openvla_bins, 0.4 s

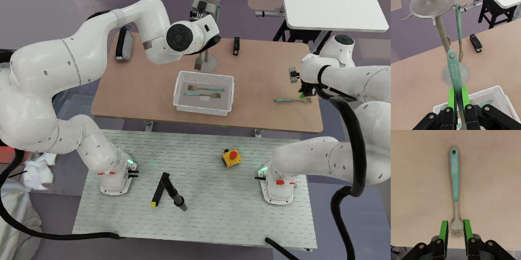R 547 -190 1074, 0 41 91, 0 -91 41, 28. L 33 -378 863, 22 -38 90, 95 28 -12, 12. Camera 980, 0 -40 -91

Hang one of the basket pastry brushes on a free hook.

128 128 128 128 128 128 78 127 101 126 160 133 116 1
